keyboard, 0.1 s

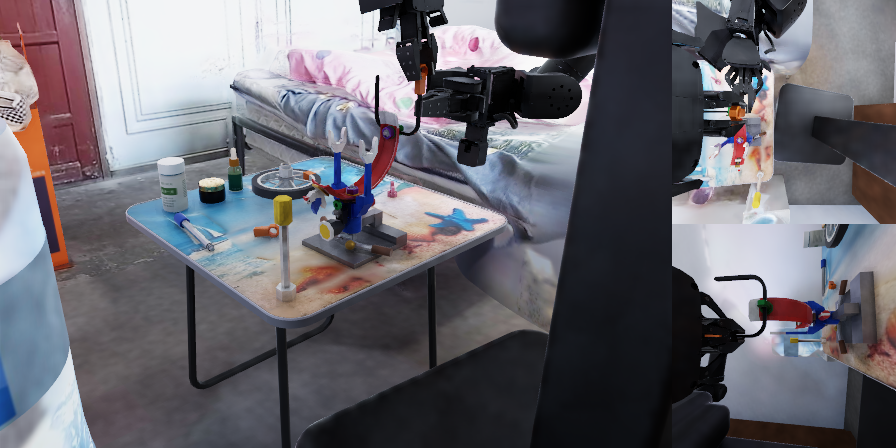R 147 224 990, -75 -2 -66, 66 0 -75, 5. L 136 162 983, 17 97 -20, -75 0 -66, 22. Camera 461, 0 40 92, 100 0 0

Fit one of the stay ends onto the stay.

R> x5 L> f2 x22
